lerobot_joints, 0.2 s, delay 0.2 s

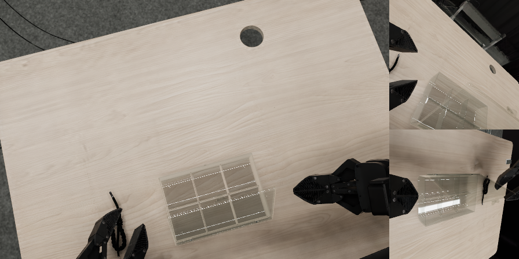R joints 28 -58 22 -111 4 -6 28, 235 -148 105, 24 71 -67, 97 -11 22, 0. L joints 34 51 -30 -117 -7 9 12, 257 157 96, 71 -42 -56, -69 -58 -44, 46. Camera 156 66 956, 26 -7 -96, -27 -96 0
{"right_j1.pos": 27.8, "right_j2.pos": -57.6, "right_j3.pos": 22.2, "right_j4.pos": -111.2, "right_j5.pos": 3.7, "right_j6.pos": -6.0, "right_j7.pos": 27.9, "right_grip.pos": 0, "left_j1.pos": 34.2, "left_j2.pos": 51.4, "left_j3.pos": -29.6, "left_j4.pos": -117.2, "left_j5.pos": -7.2, "left_j6.pos": 9.5, "left_j7.pos": 12.1, "left_grip.pos": 43}

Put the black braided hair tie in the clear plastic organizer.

{"right_j1.pos": 23.1, "right_j2.pos": -58.4, "right_j3.pos": 22.0, "right_j4.pos": -115.7, "right_j5.pos": -7.7, "right_j6.pos": 8.1, "right_j7.pos": 40.9, "right_grip.pos": 0, "left_j1.pos": 37.7, "left_j2.pos": 45.1, "left_j3.pos": -24.8, "left_j4.pos": -124.3, "left_j5.pos": 4.1, "left_j6.pos": 22.8, "left_j7.pos": 14.1, "left_grip.pos": 52}
